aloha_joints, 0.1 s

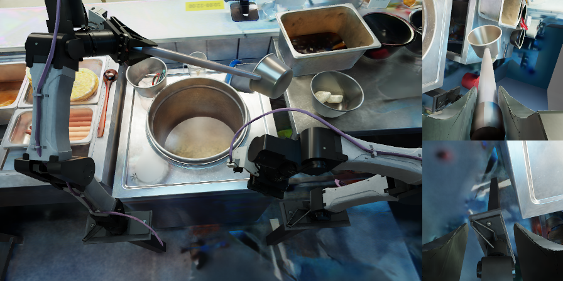R joints 78 67 73 -76 1 3, 43 -140 475, 8 35 -93, 96 -27 -1, 54. L joints -9 97 128 -64 38 -63, 357 154 705, 55 -71 -44, 21 -39 90, 26. Camera -171 20 1152, 48 -2 -88, -6 -100 -2
[-0.149, 1.698, 2.231, -1.123, 0.665, -1.106, 0.30, 1.356, 1.161, 1.282, -1.326, 0.010, 0.055, 0.62]

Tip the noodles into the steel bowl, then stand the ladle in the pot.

[-0.080, 1.633, 2.247, -1.226, 0.613, -0.896, 0.00, 1.356, 1.161, 1.282, -1.326, 0.010, 0.055, 0.64]
